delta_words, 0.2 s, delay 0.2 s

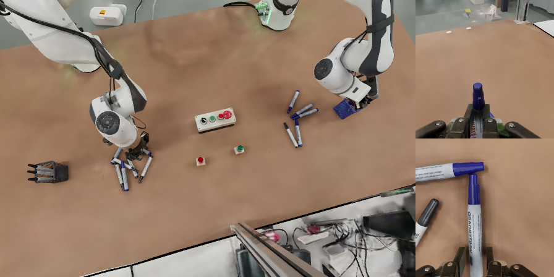R -293 934 210, 0 100 0, 47 0 88, 29. L 687 829 406, 82 56 -8, -11 2 -99, 15. Camera 951, 0 96 27, 100 0 0

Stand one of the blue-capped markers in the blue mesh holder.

R down 3 near 1 tipaway 0 close 29 L right 1 down 6 near 2 tipaway 0 open 10
